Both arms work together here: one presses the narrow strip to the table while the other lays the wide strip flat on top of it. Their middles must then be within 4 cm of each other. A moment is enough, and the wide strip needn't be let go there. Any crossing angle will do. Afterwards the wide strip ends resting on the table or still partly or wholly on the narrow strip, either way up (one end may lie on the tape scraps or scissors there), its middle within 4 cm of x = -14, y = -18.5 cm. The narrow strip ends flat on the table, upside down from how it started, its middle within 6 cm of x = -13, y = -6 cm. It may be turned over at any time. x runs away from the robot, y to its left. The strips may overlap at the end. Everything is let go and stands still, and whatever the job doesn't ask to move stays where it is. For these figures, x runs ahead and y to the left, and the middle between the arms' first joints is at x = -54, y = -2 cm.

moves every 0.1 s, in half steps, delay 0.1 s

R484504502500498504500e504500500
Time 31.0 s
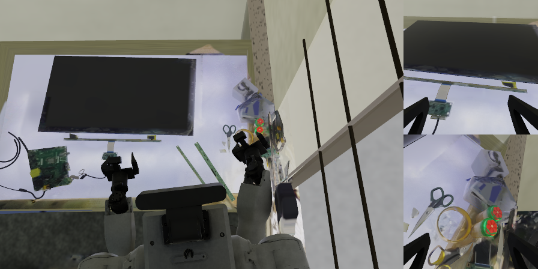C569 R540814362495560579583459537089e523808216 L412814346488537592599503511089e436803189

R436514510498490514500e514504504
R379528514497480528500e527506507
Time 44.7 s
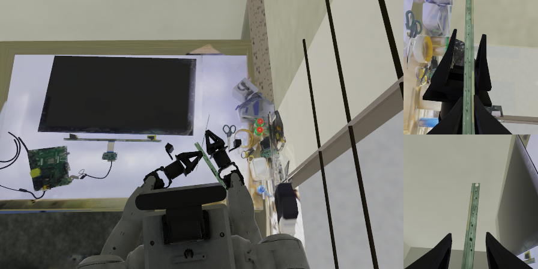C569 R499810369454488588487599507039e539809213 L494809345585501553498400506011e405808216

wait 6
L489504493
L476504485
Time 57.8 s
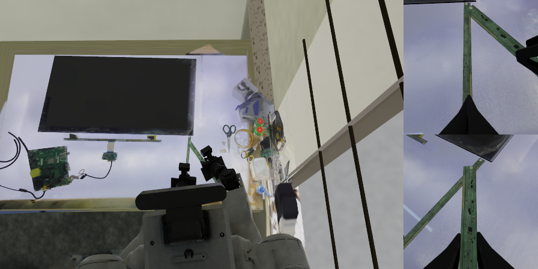C569 R492842347452570553581512558019e542809213 L476845334507570571599500490000e408807208

R457502519500486498500 L500508502e511502495
R453502518500484500500 L500508502e509500495
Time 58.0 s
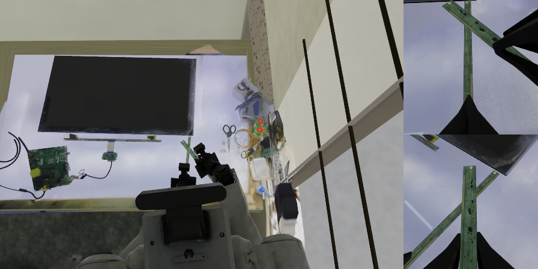C569 R485842350449570550577511563019e543810218 L476846334507570571599500489000e408807208

R449502520500484500500 L500510500
R454506517500486498500e489508539 L504508498
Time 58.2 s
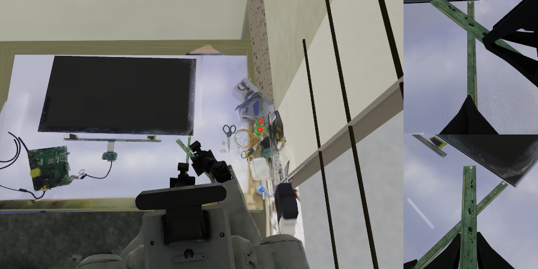C569 R481842351447570548574511566019e543811222 L475847334507570571599501490000e408807207

R462504517500488498500e484506534 L504508498
R466504516500490500500 L504510498
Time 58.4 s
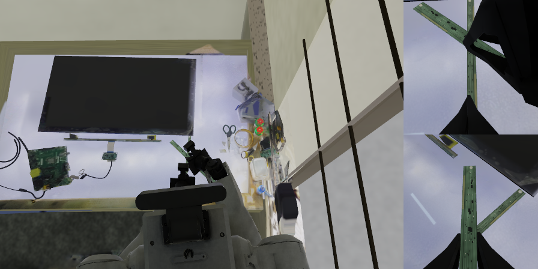C569 R476843353445571544570510571019e543812227 L475847334507570571600501490000e408807207

R464506512500490500500 L504510498
R474506511500492500500 L504510498
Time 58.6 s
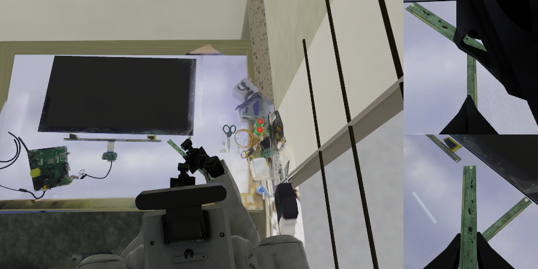C569 R473843354443571542568511573019e542813229 L475847334507569572600501490000e408807207

R485510506 L502510498
R494516503 L502508498
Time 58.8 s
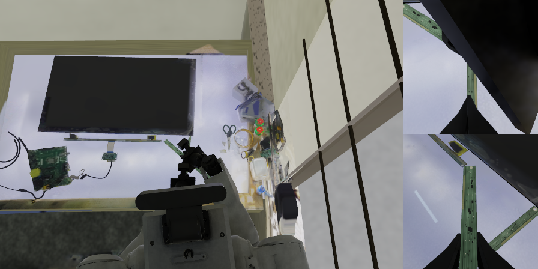C569 R471844355442570541566511574019e541813231 L475847335506569572600501490000e408807207

R496520502 L502508498
R498520502 L502508498
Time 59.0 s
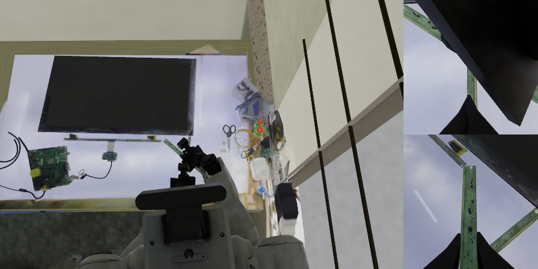C569 R470845355442570541566511575019e541813232 L475847335506569572600501490000e408807207

R498518500e485498494 L502508498
R498516500e485498494 L500508496
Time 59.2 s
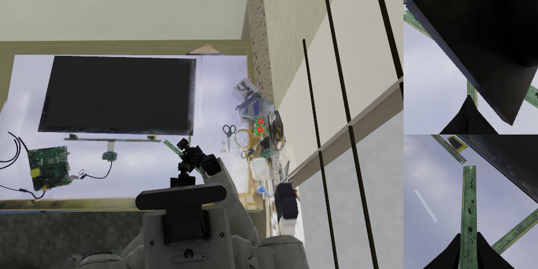C569 R470847355442570541566511575019e540813232 L475847335507569572600501490000e409807207

R498514500 L502506496
R496510498 L502506496
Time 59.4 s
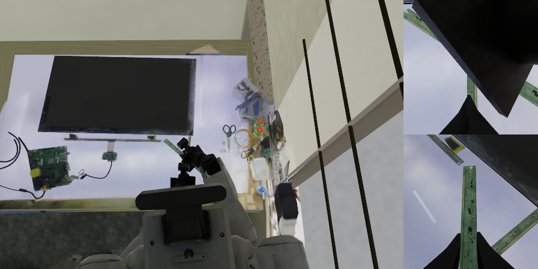C569 R470847356442570542566510574019e539813231 L475847335507569572600501490000e409807207

R498508498 L502506496
R500508496 L500506496
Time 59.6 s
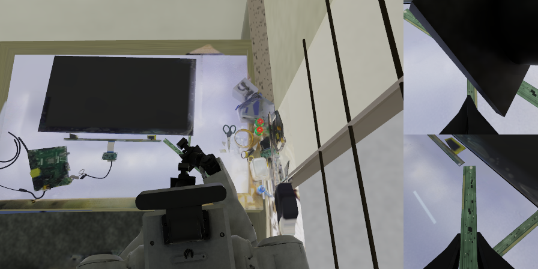C569 R470847356442570542566510575019e539813231 L475847335507569572600501490000e409807207

R500508498 L500506496
R500508496 L502506496
R500508496 L502506496
R500508498 L502506496
R500508498 L500506496
R500506498 L502506496
